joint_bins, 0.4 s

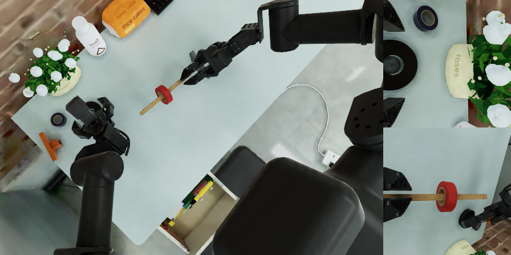R joints -30 -67 64 -91 -20 -15 30, 432 -193 81, 30 72 -62, 94 -11 33, 12. L joints -44 24 -66 -75 78 20 48, 601 99 26, 71 0 -70, -1 -100 -1, 99. Camera 199 22 998, 11 -12 -99, -73 -69 0

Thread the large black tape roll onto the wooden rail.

128 128 128 128 128 128 128 0 130 125 126 135 123 122 123 139
